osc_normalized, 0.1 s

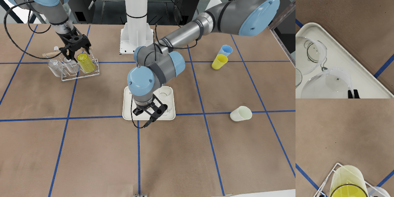R 300 -305 160, -1 0 -100, 70 -71 -1, 78. L 594 31 104, -7 7 -99, 66 -74 -10, 5. Camera 807 4 704, -41 7 -91, 6 100 5

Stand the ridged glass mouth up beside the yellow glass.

[-0.001, 0.000, -0.006, 0.000, 0.000, 0.000, -0.77, 0.000, 0.001, -0.008, 0.000, 0.000, 0.000, 0.99]
